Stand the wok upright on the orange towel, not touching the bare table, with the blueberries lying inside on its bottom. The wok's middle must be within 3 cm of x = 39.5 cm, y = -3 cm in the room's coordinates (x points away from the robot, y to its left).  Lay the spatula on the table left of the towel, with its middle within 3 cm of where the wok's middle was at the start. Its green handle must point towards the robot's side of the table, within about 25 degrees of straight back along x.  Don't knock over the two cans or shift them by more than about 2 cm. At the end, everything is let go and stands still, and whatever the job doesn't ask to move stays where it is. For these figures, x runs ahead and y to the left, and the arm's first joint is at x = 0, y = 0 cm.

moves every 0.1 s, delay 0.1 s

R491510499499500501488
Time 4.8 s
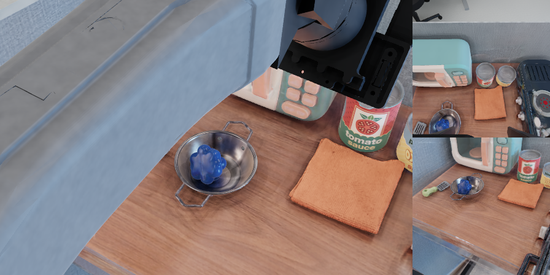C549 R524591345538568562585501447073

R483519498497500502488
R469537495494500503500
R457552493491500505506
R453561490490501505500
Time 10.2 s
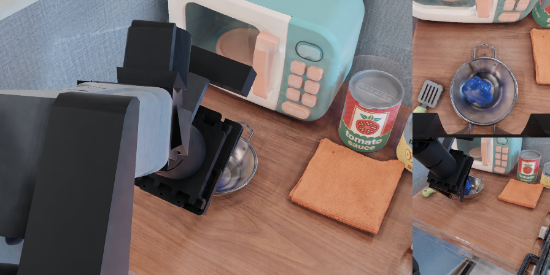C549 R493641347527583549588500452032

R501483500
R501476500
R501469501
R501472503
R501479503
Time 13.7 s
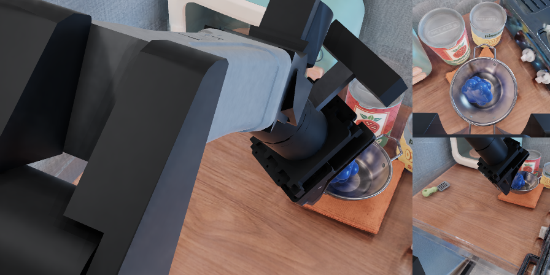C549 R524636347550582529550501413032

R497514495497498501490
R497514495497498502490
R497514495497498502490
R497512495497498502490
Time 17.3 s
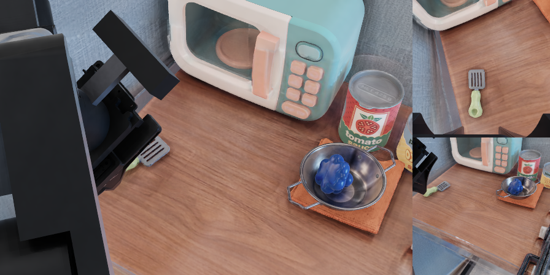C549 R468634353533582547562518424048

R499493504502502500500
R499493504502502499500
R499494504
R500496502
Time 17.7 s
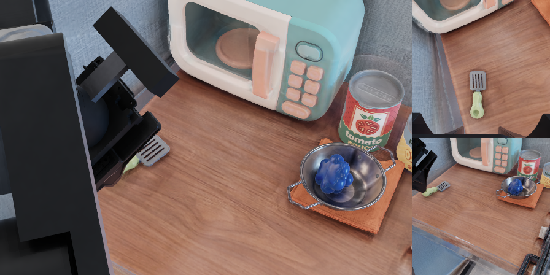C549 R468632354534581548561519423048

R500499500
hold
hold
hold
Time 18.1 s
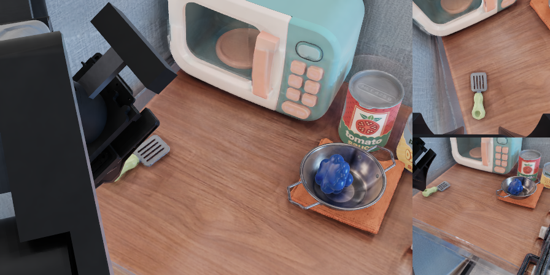C549 R468632354535581547561519423048

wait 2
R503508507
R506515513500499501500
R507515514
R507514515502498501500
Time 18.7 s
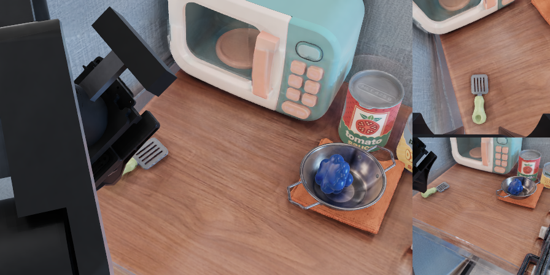C549 R469636355536582546560517422048

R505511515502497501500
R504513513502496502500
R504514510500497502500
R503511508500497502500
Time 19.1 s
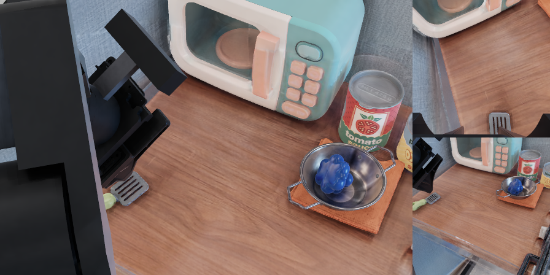C549 R471638360535581547561519423048

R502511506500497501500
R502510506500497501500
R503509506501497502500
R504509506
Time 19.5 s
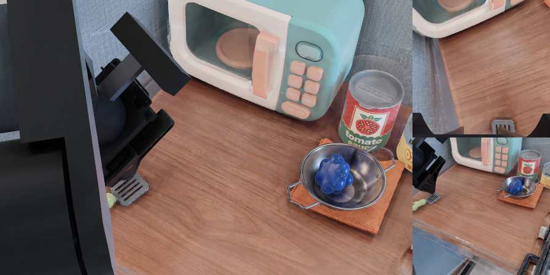C549 R472641361535581547562518423048

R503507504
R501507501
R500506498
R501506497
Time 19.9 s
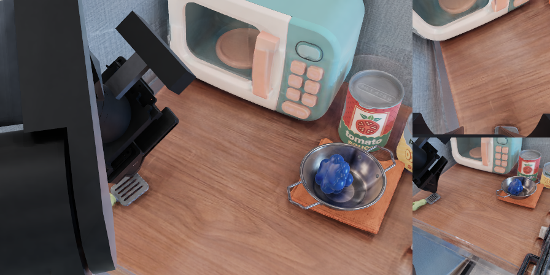C549 R472641363534580549562520424048

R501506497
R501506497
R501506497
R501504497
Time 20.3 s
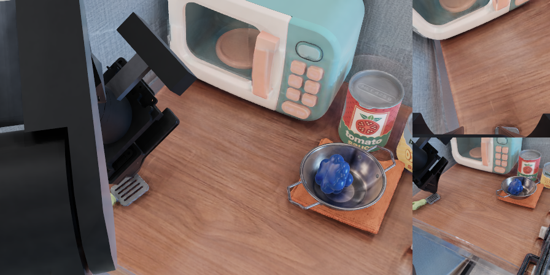C549 R472642363533581549562520424048

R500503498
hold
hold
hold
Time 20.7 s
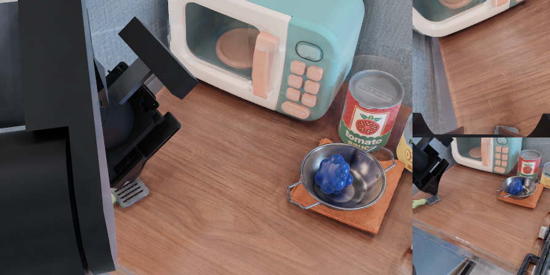C549 R472642362532581549563520425048

hold
R501493499
R500486499
R495477491496503499500
R490467484493504499500
R483465475491507500500
R480470469490509500500
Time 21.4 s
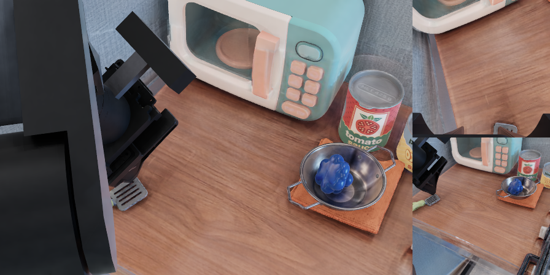C549 R470638360533584543562515423048

R487481470490509499500
R492488470490509498500
R495489473491509498500
R493488478493508498500
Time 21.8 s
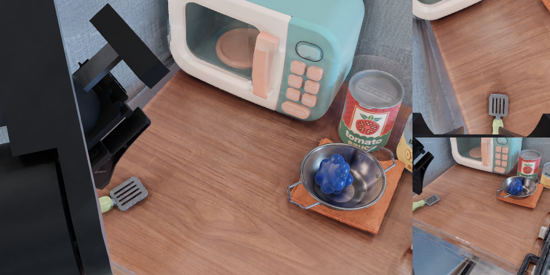C549 R465635351534589532557507418048

R492488483495507499500
R494489487496506499500
R495491489496505499500
R494491491497505499500
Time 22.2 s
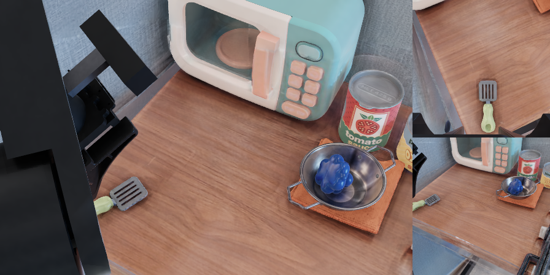C549 R463633347536590525554502416048

R493492492497504500500
R492492492498504500500
R493492493498504500500
R493492496499503500500
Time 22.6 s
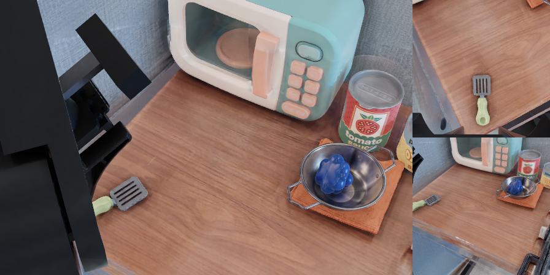C549 R461633344537591520552498414048

R494492499
R495493501
R496493501
R495493502
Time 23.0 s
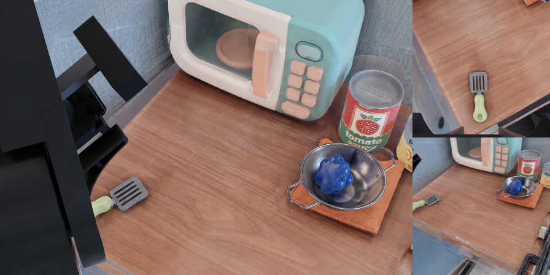C549 R461632343537591519550497414048

R496494502
R497496501
hold
hold
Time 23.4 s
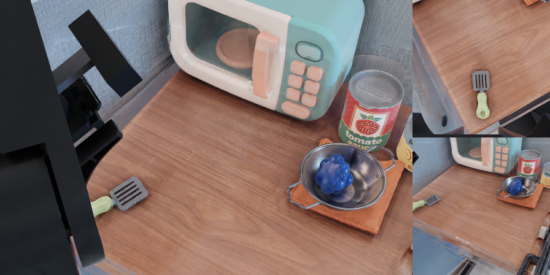C549 R460631343537591519550498413048

hold
hold
hold
R505509504501497501500
R509517506501496501500
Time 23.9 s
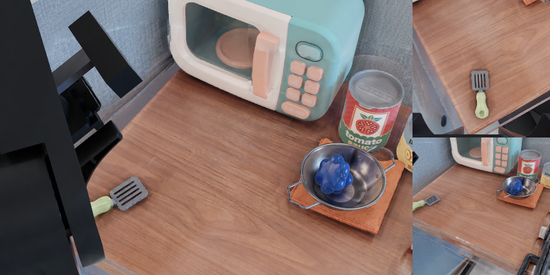C549 R460631343537591519550498413048

R509519506500495500500
R511521504499495500500
R510520505499495500500
R510521504499495500500
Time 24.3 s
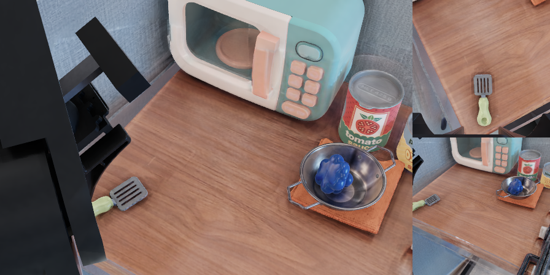C549 R462635345536591522553500415048

R510520502499496500500
R508518501499496500500
R507516501499497500500
R507516501
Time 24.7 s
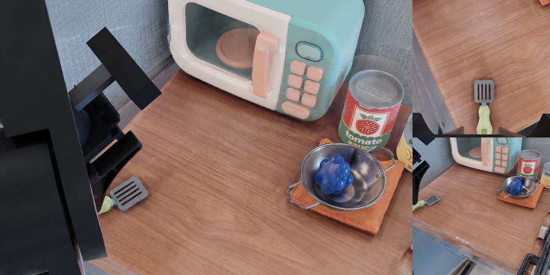C549 R464639346535591523555500416048

R508516500
R509516499
R507513498
R506510497
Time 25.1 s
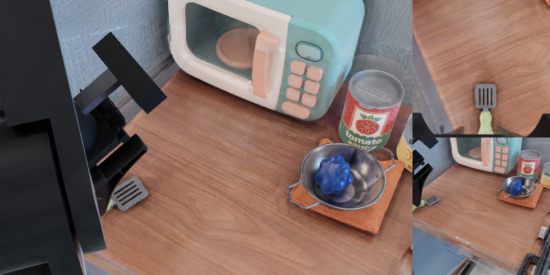C549 R465641347535591523555500417048

R505509496
R505508496
R505508495
R505508495
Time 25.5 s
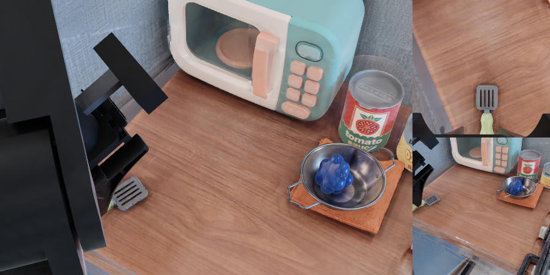C549 R465641348535591524555501417048

R505507495
R503505497
R501502499
hold
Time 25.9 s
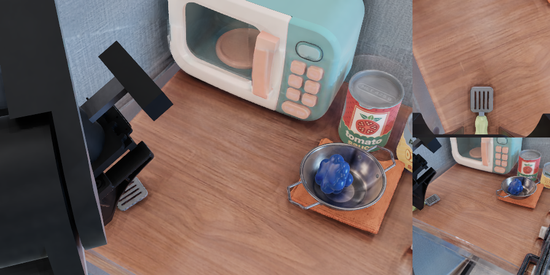C549 R466643346535591522556499417048

hold
hold
hold
R500500500500500500460
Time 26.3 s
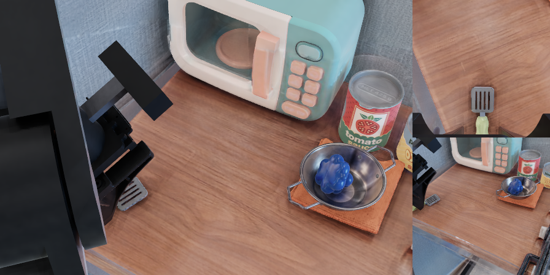C549 R466643347535591522556499417048

R500500500500500500460
R500500500500500500465
R500500499500500500483
R500500499500500500484
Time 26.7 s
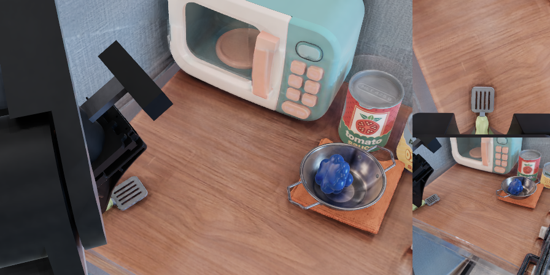C549 R466643347535591523556499417017

R500500499500500500484
R500486499
R500472499
R500472499
R499474503
R499482504
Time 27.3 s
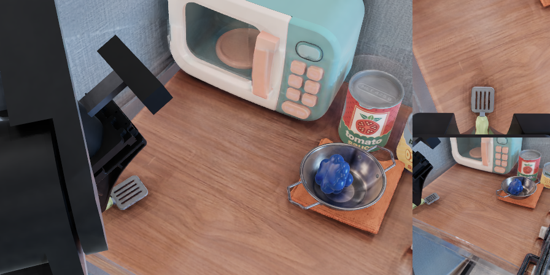C549 R466639346535591521556498417017

R499488503
R499489504
R498489506
R498491505
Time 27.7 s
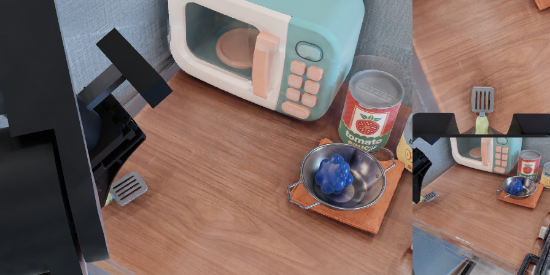C549 R466638346535591521556498417017

R499495503
hold
hold
hold
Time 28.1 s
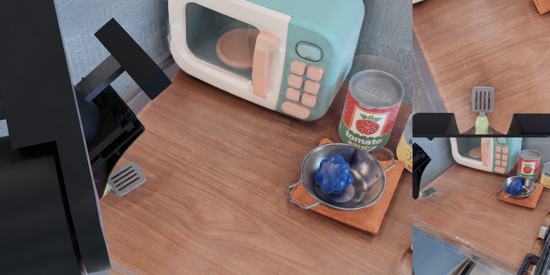C549 R466636347535591523556499417017

R509501503499496499490
R518501507499492499490
R531502511500486500490
R537502515501480500490
R528502512501482500490
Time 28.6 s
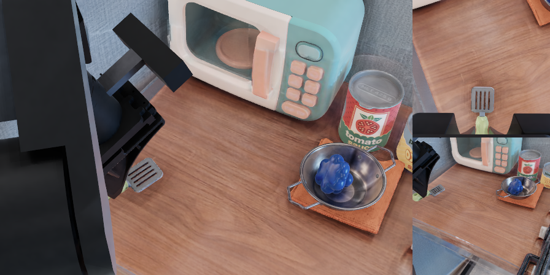C549 R475636349533591524562499421017

R527504512500479500490
R529505513500476500490
R523506510500479500490
R527507509500480499490
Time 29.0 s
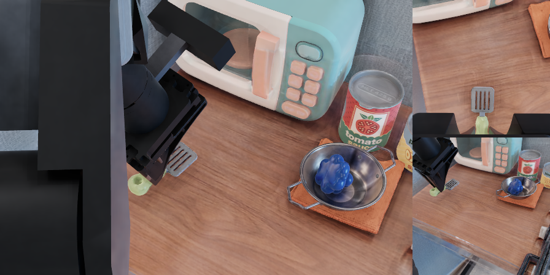C549 R485635352528591530574500432017

R524507508500480500490
R524508508499481500490
R517509506499486500490
R511514505499490500490
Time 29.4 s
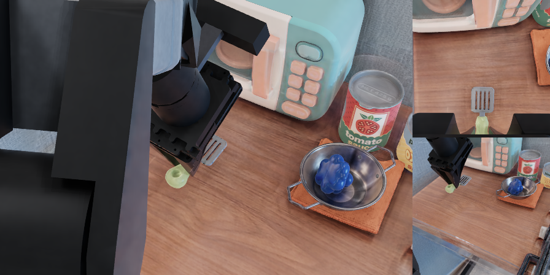C549 R494635354524591534582500443017

R507517506499493500490
R508519506499496500490
R509519504
R508518502
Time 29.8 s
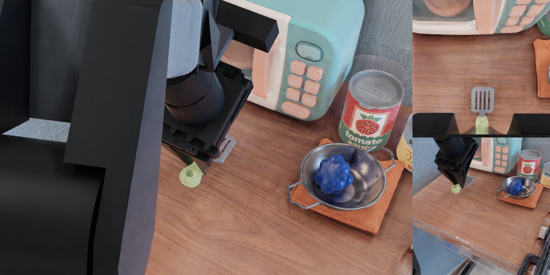C549 R496637356522591536585500448017

R505518501
R502519500
R501521498
R500523496497499501490
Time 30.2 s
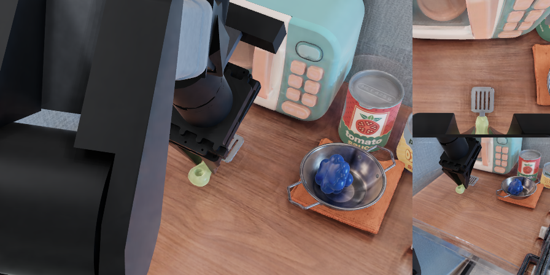C549 R497638357522590537586500448017

R500520495497499501490
R500517496
R500514496
R500513496
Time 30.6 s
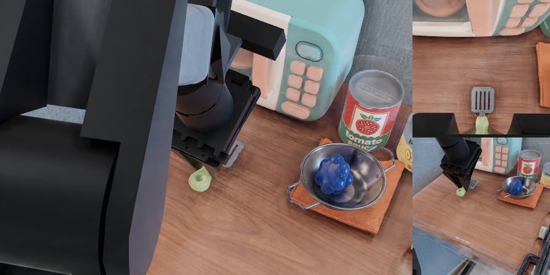C549 R497640357521591537586501449017

R500514495
R500514495
R500512495
R500507497
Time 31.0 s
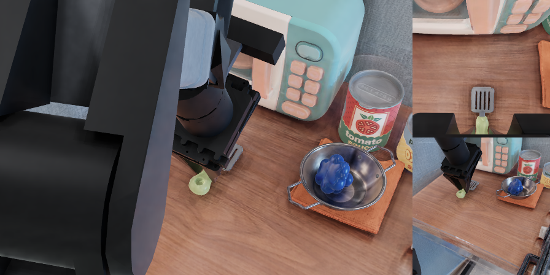C549 R497643356521591535586500449017

hold
hold
hold
hold
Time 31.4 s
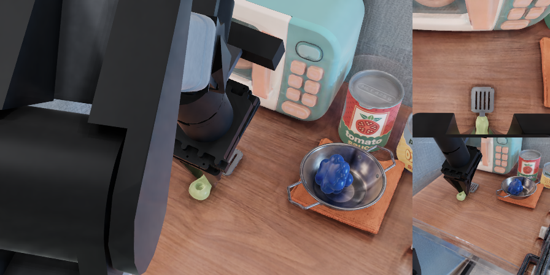C549 R497643356521591535586500449017

R500500499500500500526
R500500499500500500526
R500500499500500500524
hold
hold
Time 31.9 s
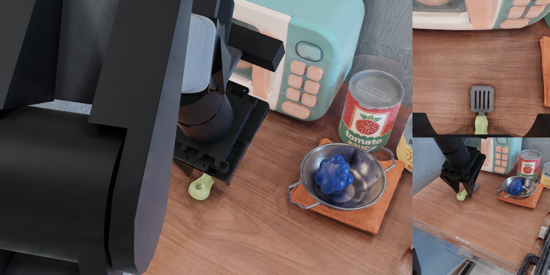C549 R497644356521591535586500449043

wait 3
R497483495
R494466490
R492450485
R490438485
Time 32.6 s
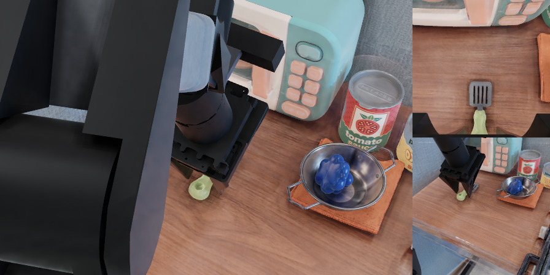C549 R497639353521592533586499449042

R492452491
R493473493
R494492492497501500500
R495498493496501500500
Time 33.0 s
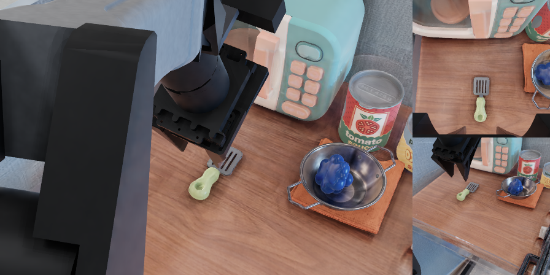C549 R496628352521591536586500450042

R496496497
R497496499
R498495501
R500496503
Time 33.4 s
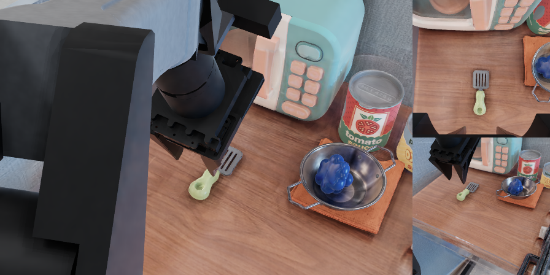C549 R494628350520592534586500450042

R501497503
R501498502
hold
hold
